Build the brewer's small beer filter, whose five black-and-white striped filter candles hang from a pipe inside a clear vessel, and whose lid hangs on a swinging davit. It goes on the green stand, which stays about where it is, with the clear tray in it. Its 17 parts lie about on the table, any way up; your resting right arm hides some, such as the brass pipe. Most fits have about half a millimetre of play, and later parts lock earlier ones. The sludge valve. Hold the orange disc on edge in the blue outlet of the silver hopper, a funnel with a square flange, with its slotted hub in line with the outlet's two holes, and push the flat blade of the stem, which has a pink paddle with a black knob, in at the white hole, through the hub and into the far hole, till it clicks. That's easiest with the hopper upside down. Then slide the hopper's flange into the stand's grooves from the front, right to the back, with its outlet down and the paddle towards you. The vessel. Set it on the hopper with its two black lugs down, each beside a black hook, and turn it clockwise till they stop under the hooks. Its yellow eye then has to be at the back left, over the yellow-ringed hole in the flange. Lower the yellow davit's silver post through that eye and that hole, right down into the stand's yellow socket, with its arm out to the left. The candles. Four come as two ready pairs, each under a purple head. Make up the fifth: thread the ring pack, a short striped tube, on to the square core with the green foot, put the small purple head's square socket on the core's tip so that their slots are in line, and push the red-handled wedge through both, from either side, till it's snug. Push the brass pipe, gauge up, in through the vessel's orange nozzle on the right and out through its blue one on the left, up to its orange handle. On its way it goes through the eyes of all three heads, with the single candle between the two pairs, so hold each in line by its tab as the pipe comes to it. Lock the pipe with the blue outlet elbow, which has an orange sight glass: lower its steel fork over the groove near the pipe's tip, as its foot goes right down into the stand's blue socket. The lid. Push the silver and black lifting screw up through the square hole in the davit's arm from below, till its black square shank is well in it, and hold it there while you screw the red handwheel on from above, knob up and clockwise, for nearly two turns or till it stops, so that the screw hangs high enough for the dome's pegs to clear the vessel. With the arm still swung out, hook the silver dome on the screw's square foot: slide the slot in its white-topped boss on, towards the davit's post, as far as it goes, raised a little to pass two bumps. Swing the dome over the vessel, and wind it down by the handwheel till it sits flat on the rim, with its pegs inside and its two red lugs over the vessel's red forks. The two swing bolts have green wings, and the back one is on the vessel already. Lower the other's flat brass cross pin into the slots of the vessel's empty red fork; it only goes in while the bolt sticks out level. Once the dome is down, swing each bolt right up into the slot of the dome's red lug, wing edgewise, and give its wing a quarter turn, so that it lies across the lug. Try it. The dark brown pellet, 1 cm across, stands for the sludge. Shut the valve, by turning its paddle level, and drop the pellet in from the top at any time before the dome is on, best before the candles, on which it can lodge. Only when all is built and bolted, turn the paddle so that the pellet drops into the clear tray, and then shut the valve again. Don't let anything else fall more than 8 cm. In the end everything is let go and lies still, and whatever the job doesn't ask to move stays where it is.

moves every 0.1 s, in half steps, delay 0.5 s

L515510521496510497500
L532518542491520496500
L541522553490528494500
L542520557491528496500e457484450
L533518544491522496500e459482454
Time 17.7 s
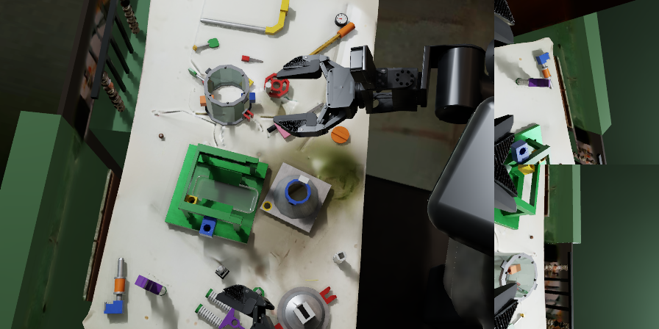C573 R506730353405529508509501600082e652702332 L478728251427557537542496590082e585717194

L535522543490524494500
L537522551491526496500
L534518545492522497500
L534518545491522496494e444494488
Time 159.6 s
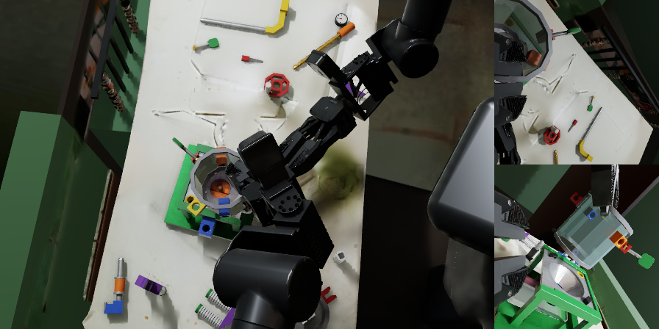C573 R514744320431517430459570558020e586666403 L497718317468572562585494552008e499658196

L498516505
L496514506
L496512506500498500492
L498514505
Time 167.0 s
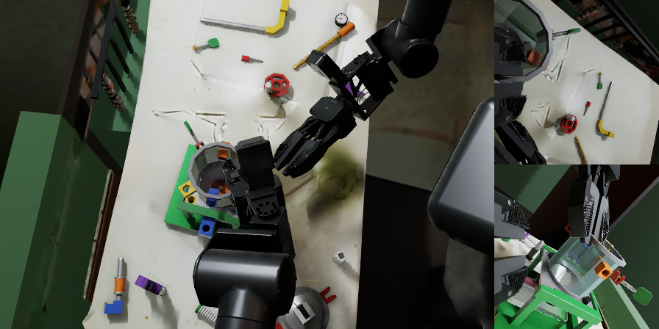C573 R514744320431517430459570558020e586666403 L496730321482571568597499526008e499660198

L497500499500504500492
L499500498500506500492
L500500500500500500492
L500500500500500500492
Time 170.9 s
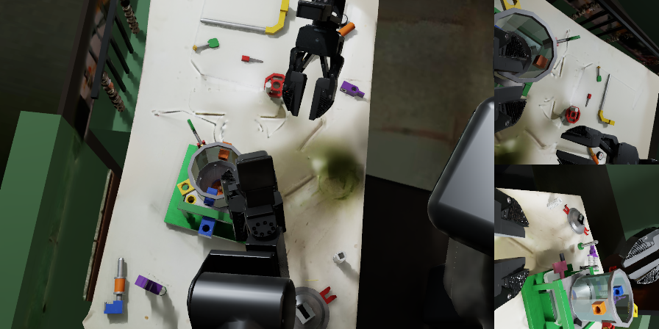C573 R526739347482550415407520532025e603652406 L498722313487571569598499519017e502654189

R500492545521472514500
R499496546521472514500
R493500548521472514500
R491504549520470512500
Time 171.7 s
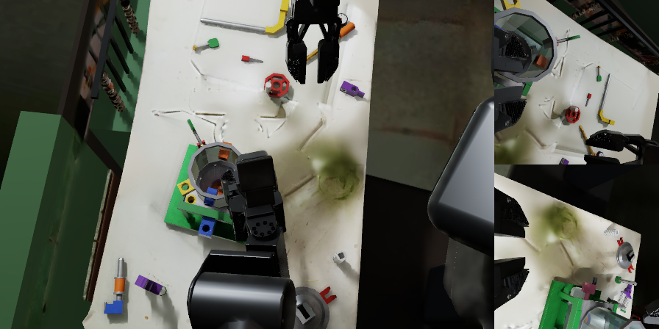C573 R530737365503574433400497492025e600648406 L498722313487571569598499519017e502654189

R480526548516470510500
R481526550516468510500
R479526551518468509500
R478524549517470512500
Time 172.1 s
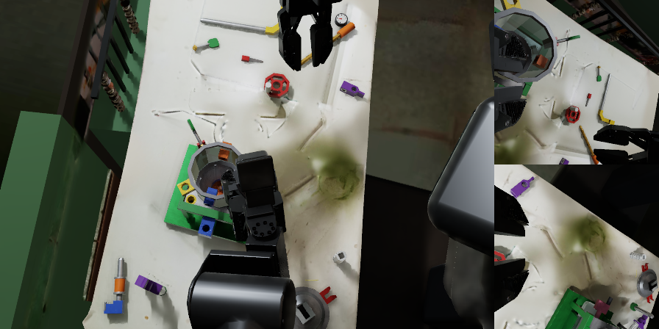C573 R528740375511583446406492468028e590645406 L498722313487571569598499519017e502654189

R477524548517470512500
R479522547516470510500
R475522544516468510500
R476522546517468512500
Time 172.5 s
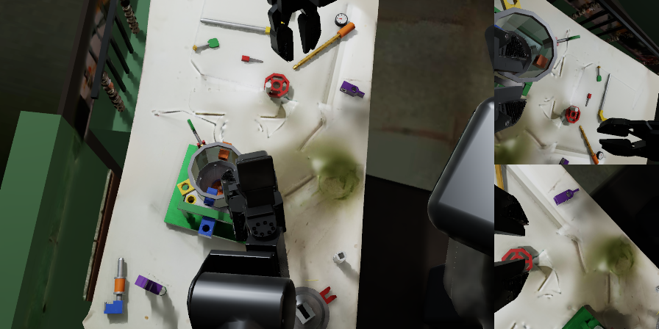C573 R524745384517590460417491445029e578644403 L498722313487571569598499519017e502654189

R476522541515468512505
R475520540514470511505
R477520539514470511500
R479520538514470511500
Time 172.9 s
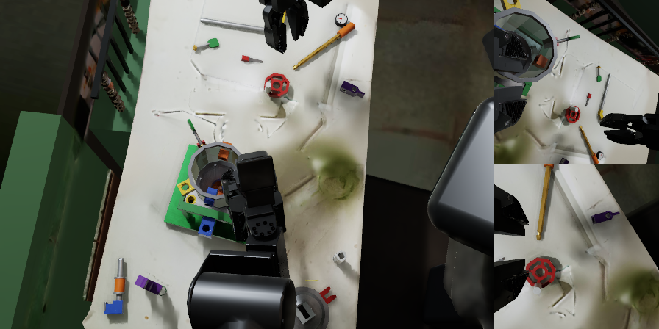C573 R521750395517596476434494425029e569645400 L498722313487571569598499519017e502654189

R487514518507482505500
R488512513506486504500
R487512522510482506500
R489512519507482505500
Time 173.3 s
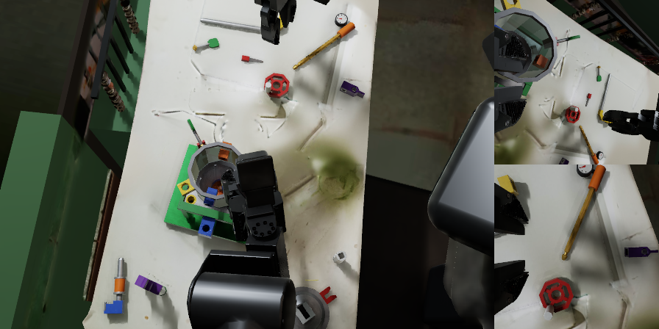C573 R516755405513599493454500411033e565647398 L498722313487571569598499519017e502654189

R493508513505486504500
R492508511505490504500
R493506508504492503500
R496506509504492503500
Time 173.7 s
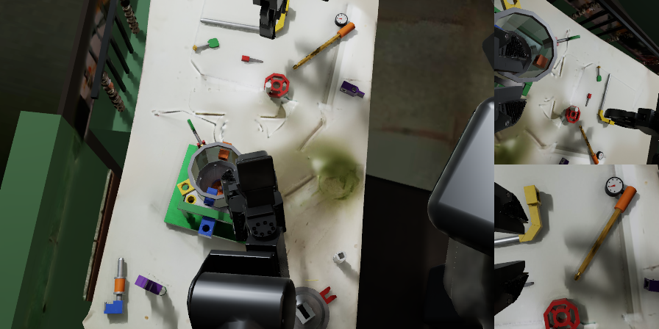C573 R513759411509600503468506405033e564647398 L498722313487571569598499519017e502654189

R496506509504492503500
R497506508504492503500
R498506510504492503500
R500504504
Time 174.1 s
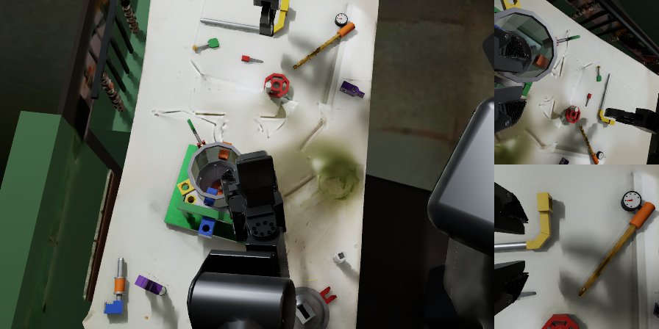C573 R512761414506600508477509403033e564647398 L498722313487571569598499519017e502654189

hold
hold
hold
R502522499
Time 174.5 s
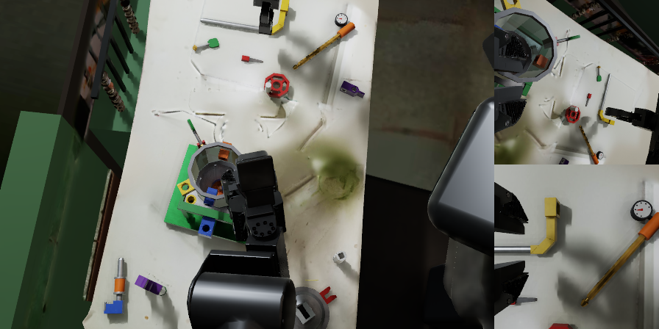C573 R510762416503599512483512402033e565647398 L498722313487571569598499519017e502654189

R502538499500502500500
R507540501
R505532502499504498500
R504520503
R504516503500500500496
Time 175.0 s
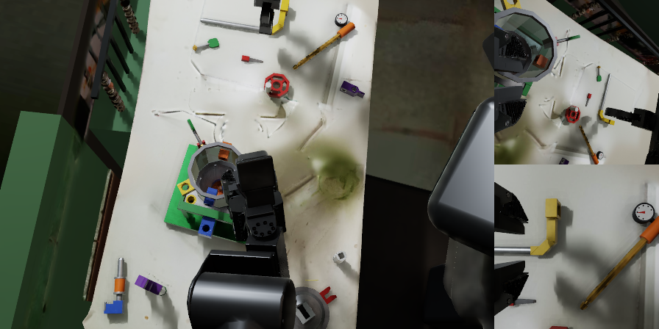C573 R510762417503599512484512402033e565647399 L498722313487571569598499519017e502654189

R502516504
R504518503
R503516505
R503514505
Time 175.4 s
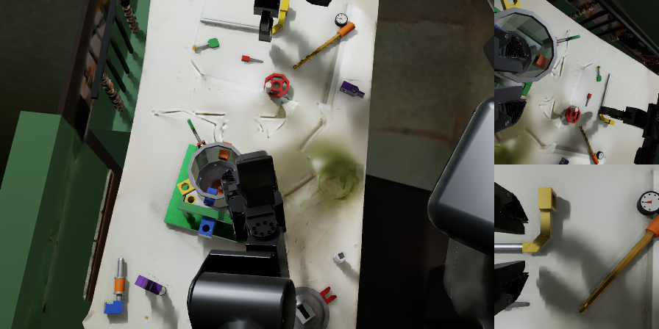C573 R510769416503599511483512402033e563651397 L498722313487571569598499519017e502654189

R503516505
R502512504
R504506503
hold
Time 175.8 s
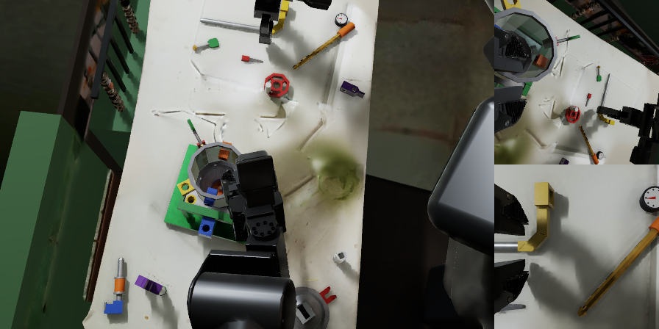C573 R510772416502599511483511402030e562652397 L498722313487571569598499519017e502654189

hold
hold
hold
hold
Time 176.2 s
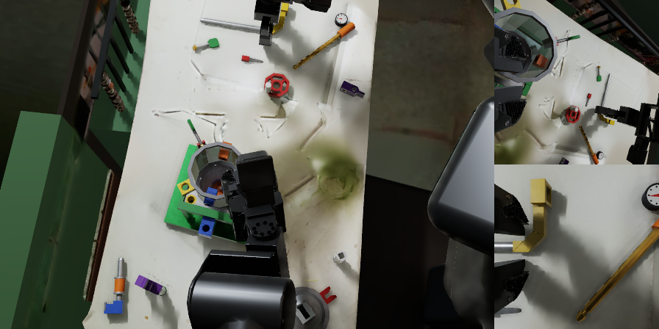C573 R510775416503599511483511402030e561654396 L498722313487571569598499519017e502654189

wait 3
R501500502499502498470
R501500502499502498470
R502502504502500499478
R505502502500500500487
R505502502500500500487
R505502502500498500487
R505502502
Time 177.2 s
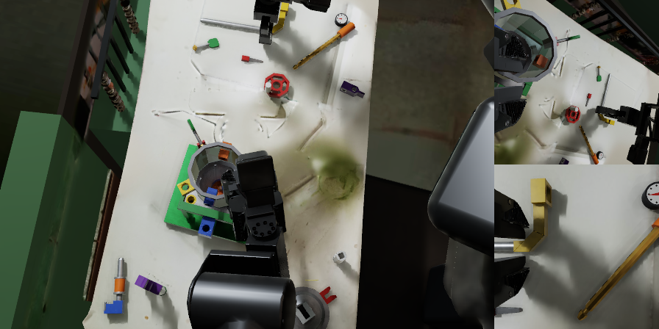C573 R510775416503599511482511402022e561654396 L498722313487571569598499519017e502654189

R504502500
R503502501
R503502501
R504502500
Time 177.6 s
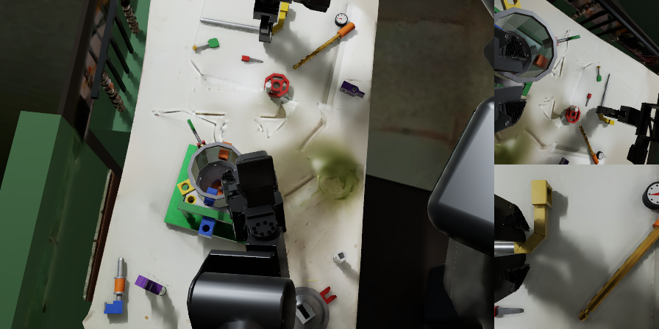C573 R510774417502599511482511402014e561654396 L498722313487571569598499519017e502654189

R504502500
R503502501
R503502501
R504468498499502498490 L495476494508494494500
R502432495498504496490 L487452488513490486500
R484418481493516499490 L467454470516486483500
R475426468488524499490 L453466457519486484500
R479446481493520499490 L457482459514488488500
R478450482494520501490 L454492458513492486500
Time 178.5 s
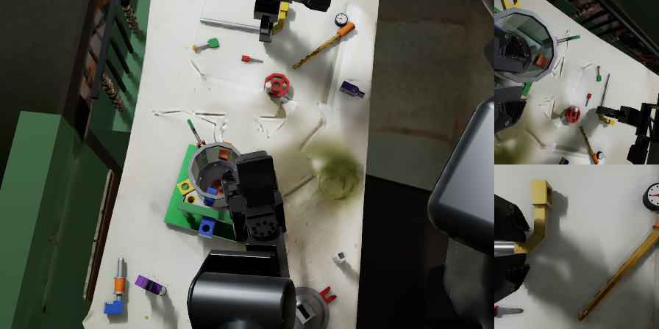C573 R511774417503599511482511402014e561653396 L498721313488570570598498519017e502654188

R481448472490524498490 L451496453517494480500
R482452478492520497490 L447502453514492484500e535518462
R483450480492522497490 L456504457516500483500e528518475
R483440471489528496490 L459502458520506478500
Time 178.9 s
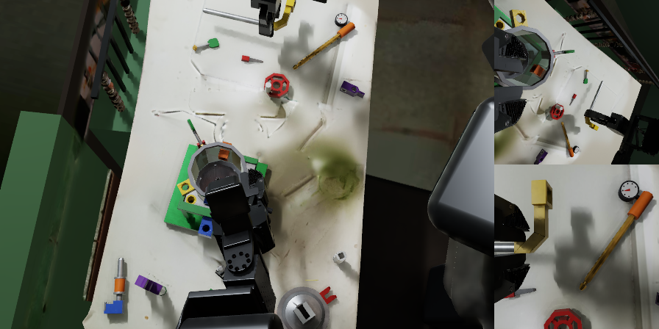C573 R511761412508600505470507405014e562648397 L492714307490563577595484526017e509654177

R483456484493518499490 L461504468511500486500
R486458485493518499490 L470516472511502486500
R486446469488528495490 L475520472519508479500
R485456483493520499490 L474524475511502486500
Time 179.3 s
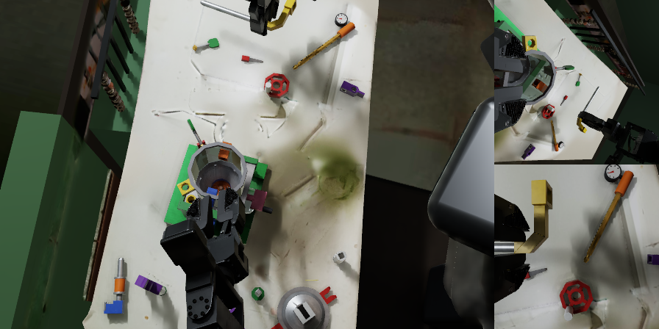C573 R508752406510599496455501411014e560645396 L485712299496554584592468525017e515656170

R489460488495518498490 L482540482511504486500
R487450471489524496490 L486556485517510480500
R486456478493518499490 L485562483510504484500
R491462482495516498490 L491562491507502487500
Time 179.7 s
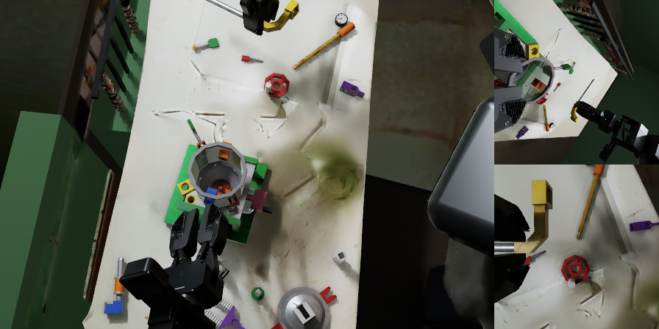C573 R506743400512598486440496420014e560643396 L479713293507543590587454515017e517658168

R489458474491520496490 L493564495512506487500
R485452471490520498490 L496580493511506486500
R493472486496512500490 L498552496504502491500e496542527
R491464478493516499490 L498552496504502491500e497544529
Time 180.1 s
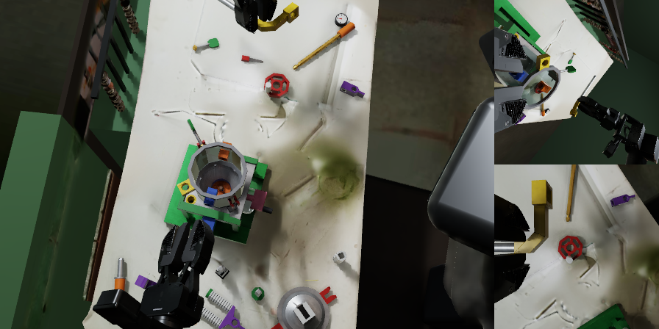C573 R504734395511597478428493431014e562639396 L475721289516532593581442506017e515664172

R486446464487526497490 L492556497512504487500
R486454473491518500490 L497554499506504490500
R488454472490518498490 L500526500
R486444464487528496490 L498504501
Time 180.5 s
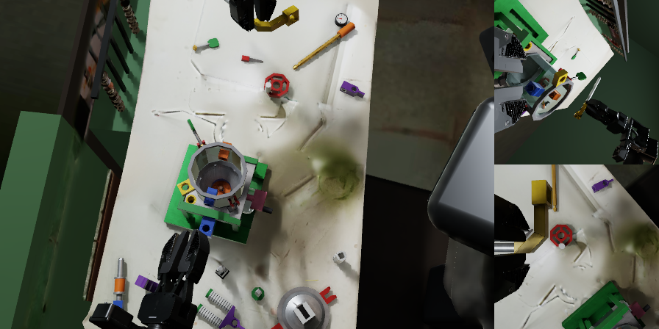C573 R502727391510595471419491442014e565635397 L474733288522524595576435499017e512672178

R487456475493518499490
R488456472493516499490
R485444463487526496490
R488454472490518498490
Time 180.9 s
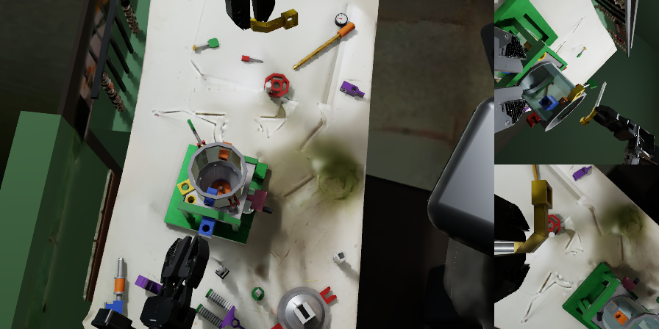C573 R501719386508593463411490456014e569631398 L474742287525517595571430494017e512679185

R489454474493518499490
R486444464489528496490
R488452472491518500490
R488454472491518500490
